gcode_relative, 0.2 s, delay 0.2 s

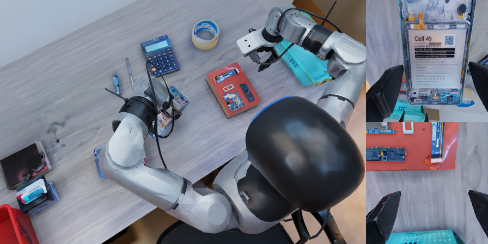R 291 -249 97, 3 21 -98, 99 -14 0, 82. L 287 64 123, 1 -24 -97, 98 20 -3, 74. Camera 47 167 791, 26 -16 -95, -54 -84 0

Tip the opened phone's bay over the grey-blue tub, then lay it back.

T1 G91 G1 X0.0 Y0.0 Z0.0 A0.0 B0.0 C0.0 S82.2
T2 G91 G1 X-9.6 Y-13.4 Z-34.6 A9.4 B1.6 C0.2 S55.8
